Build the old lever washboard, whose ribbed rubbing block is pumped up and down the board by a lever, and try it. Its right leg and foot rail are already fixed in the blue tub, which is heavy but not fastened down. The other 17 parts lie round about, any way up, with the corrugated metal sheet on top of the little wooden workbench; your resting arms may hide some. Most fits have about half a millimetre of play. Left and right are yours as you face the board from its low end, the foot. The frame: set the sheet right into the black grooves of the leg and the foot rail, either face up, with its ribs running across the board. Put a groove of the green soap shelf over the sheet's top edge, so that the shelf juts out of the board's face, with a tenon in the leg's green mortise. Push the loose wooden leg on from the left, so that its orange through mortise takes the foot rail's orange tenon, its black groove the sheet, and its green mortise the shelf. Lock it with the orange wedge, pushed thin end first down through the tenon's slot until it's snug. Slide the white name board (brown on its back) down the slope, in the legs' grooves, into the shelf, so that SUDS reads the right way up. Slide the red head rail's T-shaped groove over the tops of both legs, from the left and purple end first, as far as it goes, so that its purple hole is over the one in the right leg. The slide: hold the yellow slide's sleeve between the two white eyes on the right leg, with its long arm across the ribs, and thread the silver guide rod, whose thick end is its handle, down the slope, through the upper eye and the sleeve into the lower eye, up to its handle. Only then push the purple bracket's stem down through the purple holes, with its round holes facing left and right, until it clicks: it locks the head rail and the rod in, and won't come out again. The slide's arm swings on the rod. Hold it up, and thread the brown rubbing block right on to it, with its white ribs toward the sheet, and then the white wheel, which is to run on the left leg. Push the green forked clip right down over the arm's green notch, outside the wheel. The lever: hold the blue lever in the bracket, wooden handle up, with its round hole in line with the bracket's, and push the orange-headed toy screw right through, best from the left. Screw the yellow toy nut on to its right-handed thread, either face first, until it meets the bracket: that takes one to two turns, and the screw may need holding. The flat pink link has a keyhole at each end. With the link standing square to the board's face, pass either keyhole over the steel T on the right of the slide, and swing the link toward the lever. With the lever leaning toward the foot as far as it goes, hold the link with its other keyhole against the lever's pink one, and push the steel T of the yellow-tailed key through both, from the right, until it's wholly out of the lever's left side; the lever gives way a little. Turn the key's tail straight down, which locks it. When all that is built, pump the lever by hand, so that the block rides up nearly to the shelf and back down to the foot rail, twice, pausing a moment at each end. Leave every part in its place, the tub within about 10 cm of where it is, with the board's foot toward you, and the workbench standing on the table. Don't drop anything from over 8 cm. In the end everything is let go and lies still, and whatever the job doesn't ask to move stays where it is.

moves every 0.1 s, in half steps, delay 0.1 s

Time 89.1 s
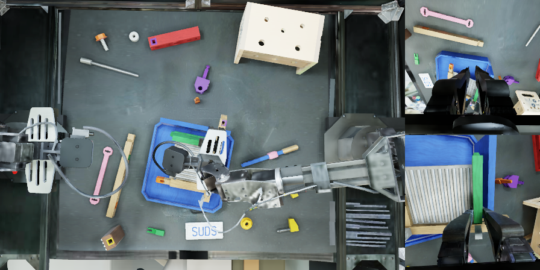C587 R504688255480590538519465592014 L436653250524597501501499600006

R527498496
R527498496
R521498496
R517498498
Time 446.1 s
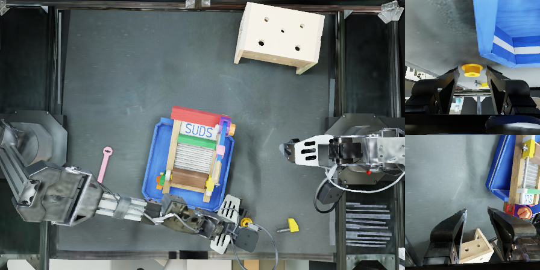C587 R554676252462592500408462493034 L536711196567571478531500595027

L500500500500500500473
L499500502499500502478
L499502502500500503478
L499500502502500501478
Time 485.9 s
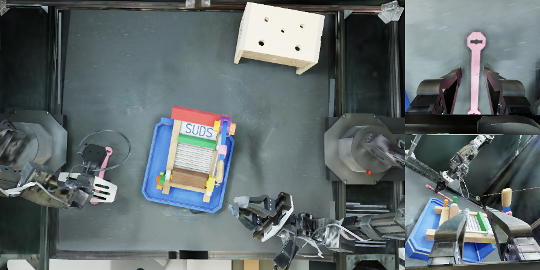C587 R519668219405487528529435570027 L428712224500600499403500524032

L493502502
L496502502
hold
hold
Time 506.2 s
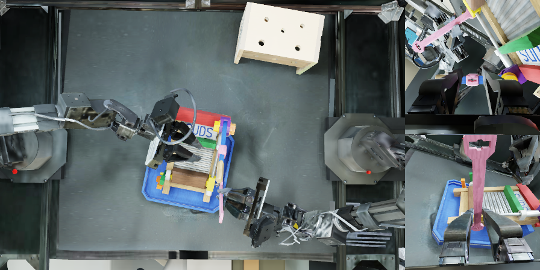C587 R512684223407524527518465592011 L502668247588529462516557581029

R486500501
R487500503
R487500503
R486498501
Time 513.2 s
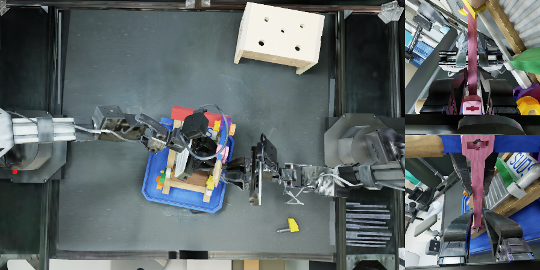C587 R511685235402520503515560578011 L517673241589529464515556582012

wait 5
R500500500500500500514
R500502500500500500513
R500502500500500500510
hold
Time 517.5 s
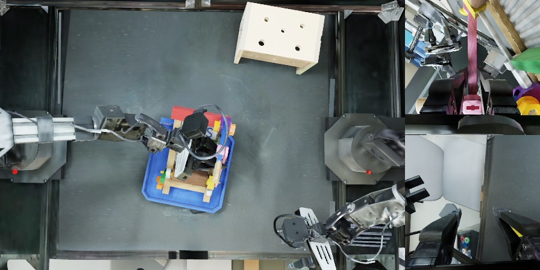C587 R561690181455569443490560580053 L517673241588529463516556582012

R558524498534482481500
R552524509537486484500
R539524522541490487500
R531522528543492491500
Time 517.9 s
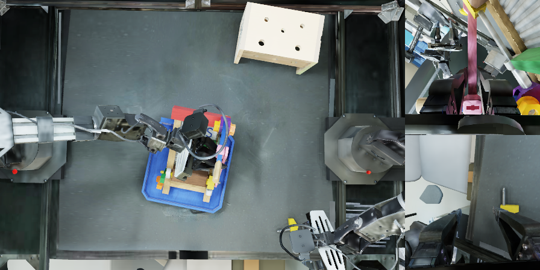C587 R571696183468584457489542590053 L517673241588529463516556582012

R516512518529494496500
R508506519526496500500
R502504523527500502500
R501504524527500502500
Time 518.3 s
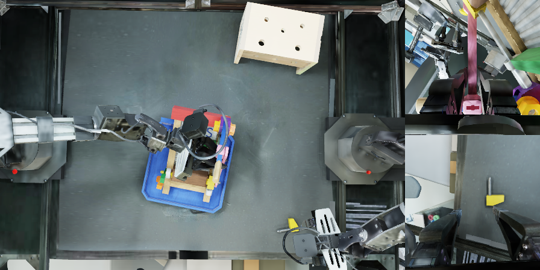C587 R573699189471592473489525596053 L517673241588529463516556582012

R501500511517498501500
R498498509513500503500
R496496507513502503500
R497496510515500504500
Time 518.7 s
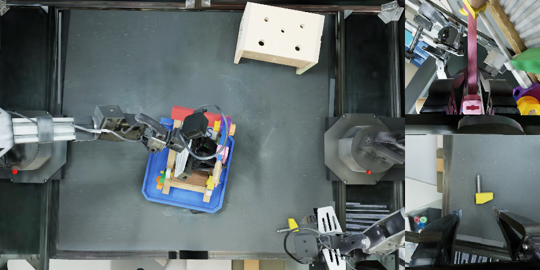C587 R574700193470594483489514598053 L517673241588529463516556582012

R497496510513500503500
R497496510513502503500
R495496509513502503500
R496496505510500503500
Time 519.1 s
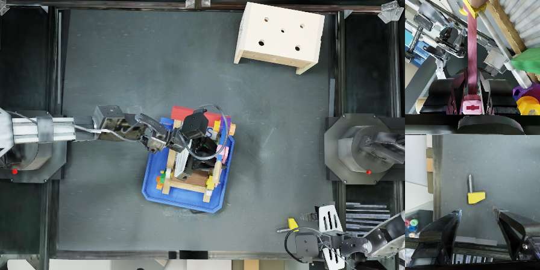C587 R574700196469595491490506599053 L517673241588529463516556582012

R497496497
R498494493
R498492490
R496494492
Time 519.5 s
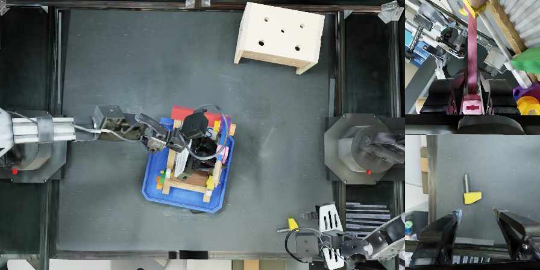C587 R574700197468595494490503599053 L517673241588529463516556582012

R498494490
R498496493
R501498496
R498498499
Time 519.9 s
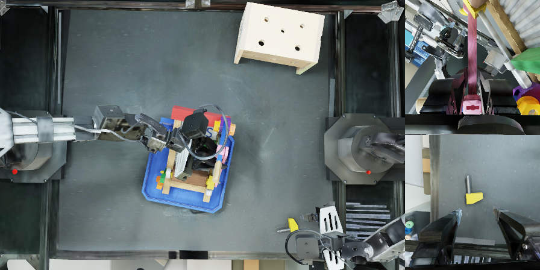C587 R573700196468594493490503599053 L517673241588529463516556582012

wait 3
R494520498500498500500
R488538498501496498500
R486544499
R488542505501498498500
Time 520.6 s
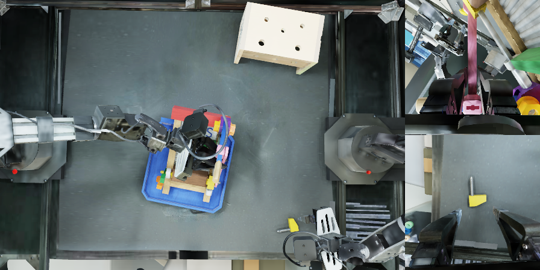C587 R572703194468594492487504599053 L517673241588529463516556582012

R494528508
R497524510
R496524512
R497526513
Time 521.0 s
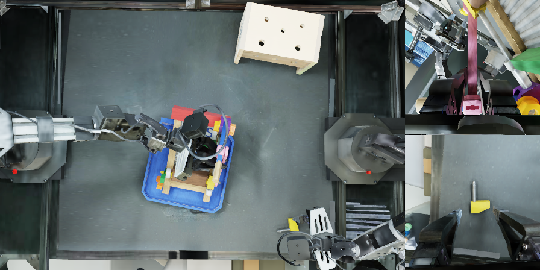C587 R570707193468594491486504599053 L517673241588529463516556582012

R497526513
R497524513
R499524514
R499520514
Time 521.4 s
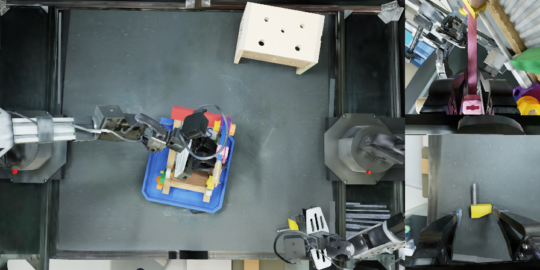C587 R569710193468594491486504599053 L517673241588529463516556582012

R501514514
R501510514
R504508514
R504508514
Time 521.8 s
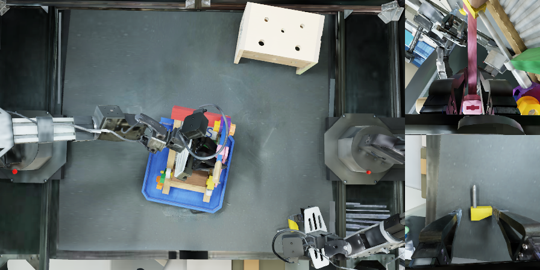C587 R569711193468594491486504599053 L517673241588529463516556582012

R504506514
R504506514
R502504510
R502504507
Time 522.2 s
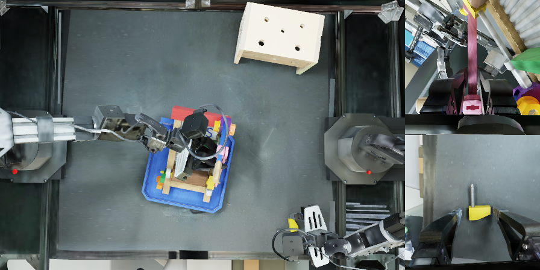C587 R569712194468595493486503599053 L517673241588529463516556582012

hold
hold
hold
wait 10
R500498500500498500460
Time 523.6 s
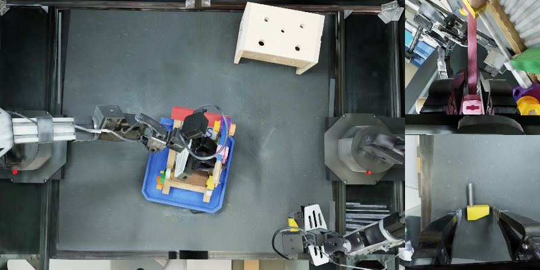C587 R569712194469595493487503599053 L517673241588529463516556582012

R500498500500498500460
R499500502500500500460
R500500500500498500465
R500500500500498500465
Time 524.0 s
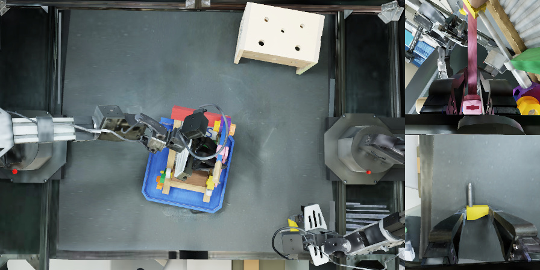C587 R569712195469595493486503599037 L517673241588529463516556582012

R500500500500500500465
hold
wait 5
R496470507503500500490
R493440512506502499490
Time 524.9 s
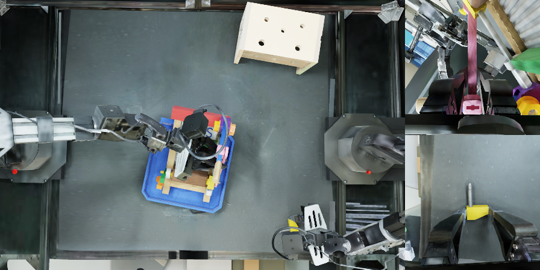C587 R569712195469595493486502599037 L517673241588529463516556582012

R477420528516508500490
R464416538523510501490
R452420556533514498490
R443420567537516499490
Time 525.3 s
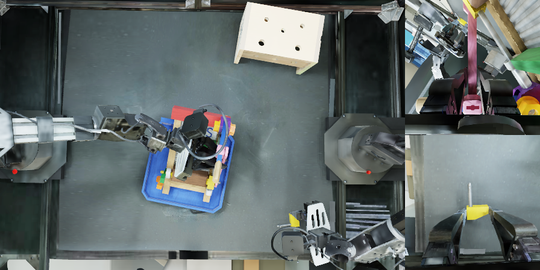C587 R565700204470595509491487599037 L517673241588529463516556582012

R439420572540516499490
R439420572541516500490
R439424574542516499490
R439424574544516500490
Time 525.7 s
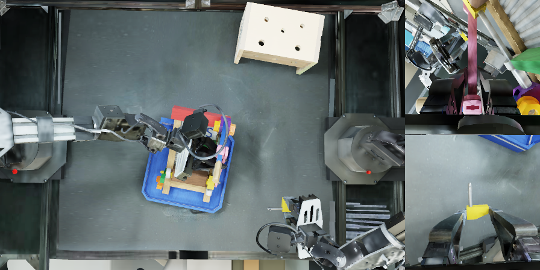C587 R556687218474590536500463593037 L517673241588529463516556582012

R438424576544516500490
R438422576544516500490
R438422576544516500490
R438422576544516500490
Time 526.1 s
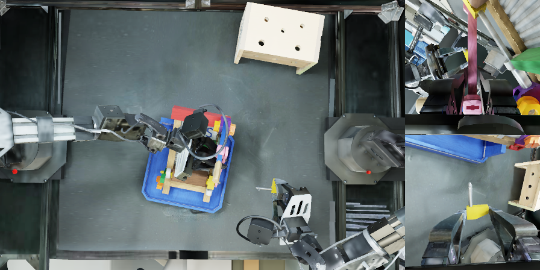C587 R546675232481577560506440580037 L517673241588529463516556582012

R438424573544516500490
R438426573541514500490
R450448552529510503490
R464466528517506504490
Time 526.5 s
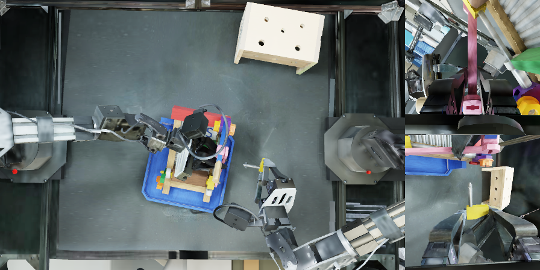C587 R537665245488562578510423563037 L517673241588529463516556582012

R474478510509502505490
R478482505506500505490
R479482506505502504490
R480484509505502504490
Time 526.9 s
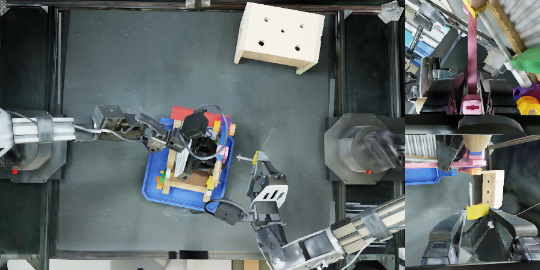C587 R534664246489558581511420559037 L517673241588529463516556582012

R481484508505502504490
R483484505
R487486500
R491486498
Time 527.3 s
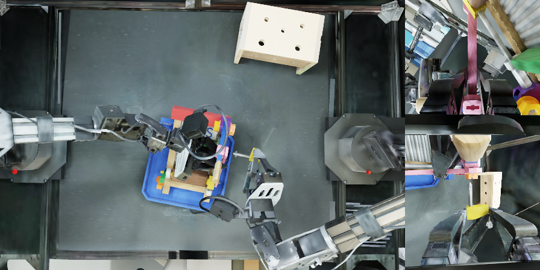C587 R532663248489557582511419558037 L517673241588529463516556582012

R493488496
R493488496
R493488496
R495492496
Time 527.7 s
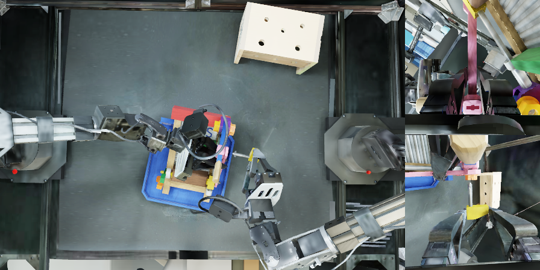C587 R531662248489557582512419558037 L517673241588529463516556582012

R497494497
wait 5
L501502498
L503504497497502500490
hold
L501504498
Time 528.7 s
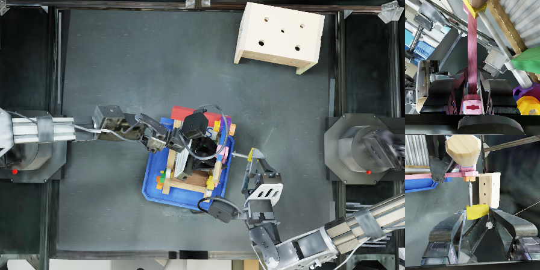C587 R531662248489556582513419557037 L517673241588528463516556582012

L501504498
L501506498
L503506500
L501504498
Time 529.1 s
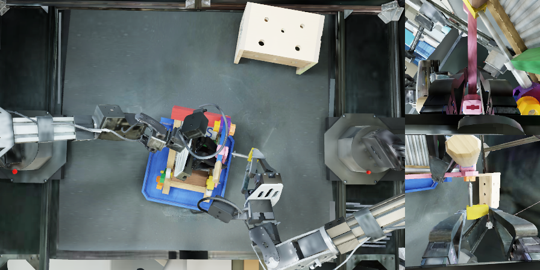C587 R531662248489556582513419557037 L517673241588528462516556581012

hold
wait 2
R494502501501498498490
R489502501
R489502501504498498490
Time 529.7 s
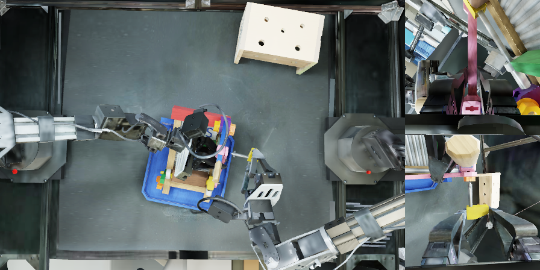C587 R531662248488556582513419557037 L517673241588528462516557581012

R492502501
R496502502
hold
hold
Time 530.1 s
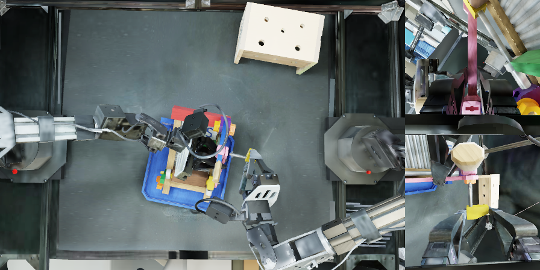C587 R530662248488555583512418556037 L517673241588528462516557581012

hold
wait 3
L501502498
L501502498502502501490
hold
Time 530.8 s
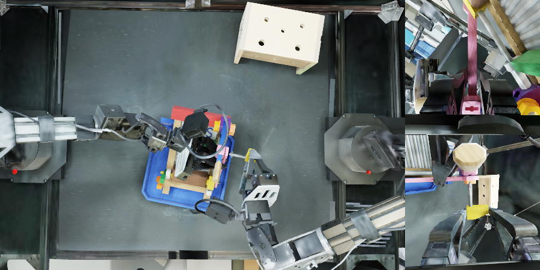C587 R530662248488555583511418556037 L517673241588529462516557581012

hold
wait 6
R497500500
R496500502
R492498504
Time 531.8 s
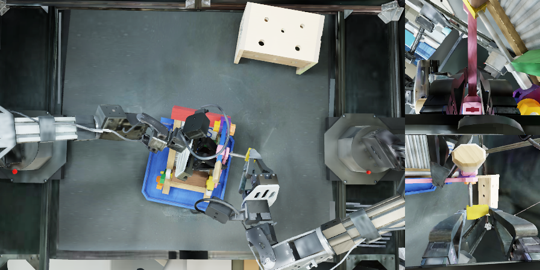C587 R529662248488555583512418556037 L518673241588529462517556581012

R492498504498500499490
R487498503
R485500503
R486500504
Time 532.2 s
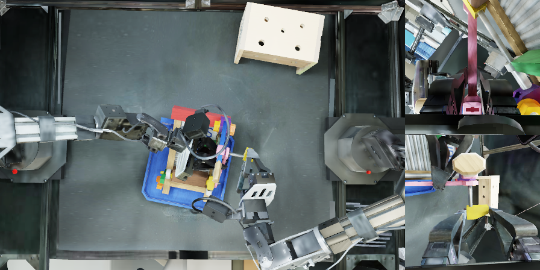C587 R528662248489556582511418557037 L518673241588529462517556581012

R486498504
R485498503
R486498504
R485500503
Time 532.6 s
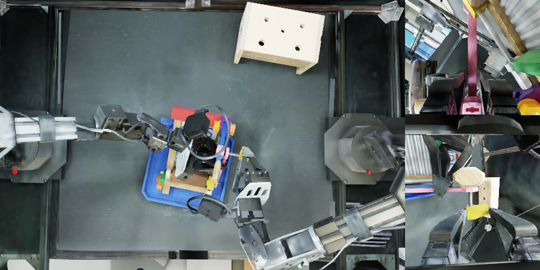C587 R526662249489556582511418557037 L518673241588529462517556581012

R482500506
R483500505
R485498503
R483500505
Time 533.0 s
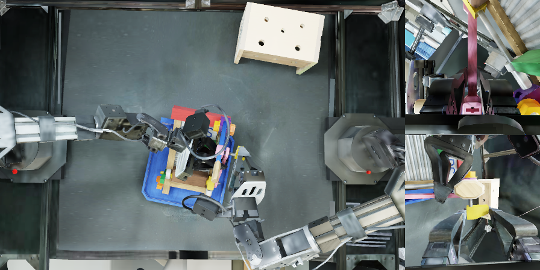C587 R523662249489556582511418557037 L518673241588529462517556581012

R485498506
R485498506
R483498505
R483498505
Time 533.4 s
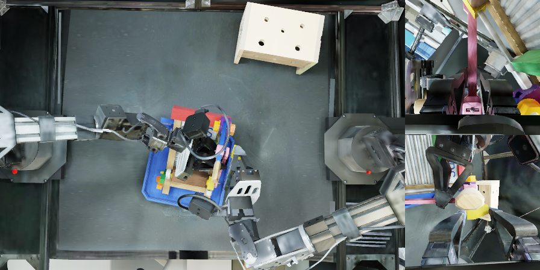C587 R521662250489556582511418557037 L518673241588529462517556581012

R490498502
R495498503
R496498502
R496498502
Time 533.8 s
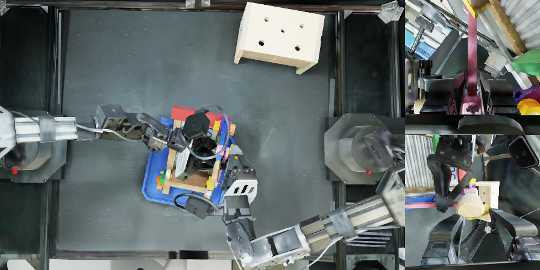C587 R520662250489556582511418557037 L518673241588529462517556581012

R499498502
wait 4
L500500500500500500514
L500500500500500500512
L501500498500500500509
L499500494
L499500492
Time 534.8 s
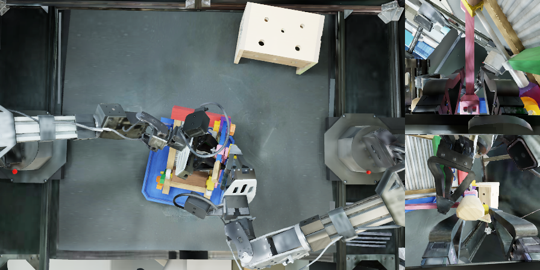C587 R519662250488556582511418557037 L518674242588529463516556581022

L499498492
L499498492
L499500494
L499500494
L501498496
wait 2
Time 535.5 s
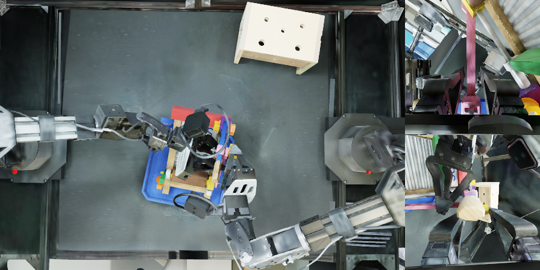C587 R519662250488556582511418557037 L518674241588529462516556581022

hold
R500500500493500502490 L482494506
R499500502486500504490 L469490513
R499500502483500505490 L463486516
R500500503485500503490 L464488522
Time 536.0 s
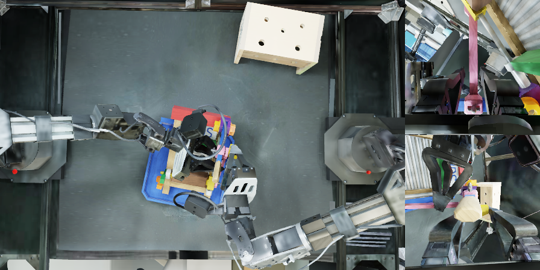C587 R519662250488559580512421561037 L515673241587529461517556581022

R502498501487498503490 L469488522
R502500501489498501490 L473490517
R502500501492498501490 L476492517
R503500503492498501490 L477494515
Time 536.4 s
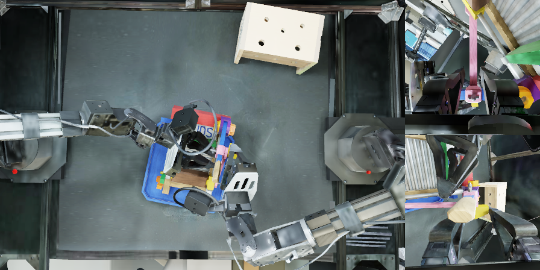C587 R519662250487564576513425565037 L511671243587529461517556581022

R504500501492498501490 L477496515
R503498500493498499490 L481498513
R502500501487498500490 L487498510
R502500501480500502490 L491500508
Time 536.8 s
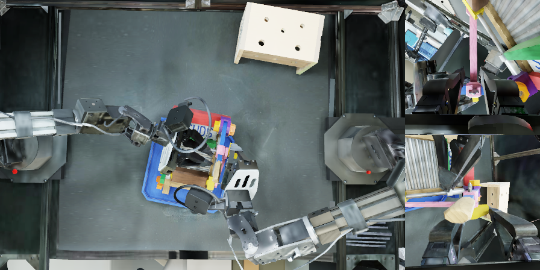C587 R519662250487567573513428568037 L509670244588529461517556581022

R500500503475500505490 L494500508
R502502501475498505490 L494500508
R503502503475498505490 L494500508
R503502503475498505490 L495500506
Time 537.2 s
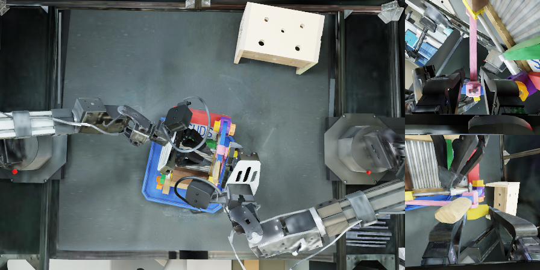C587 R519663250485576563515439578037 L508670244588529462517556581022

R502502501473500504490 L497500503
R502502501473500504490
R502502501482498503490
R502500501490498502490
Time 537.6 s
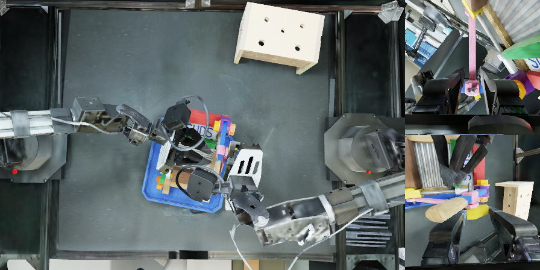C587 R519663251483584552517451585037 L508670245588529462516556581022

hold
hold
hold
R502500501500498500514
R502500501500500500512
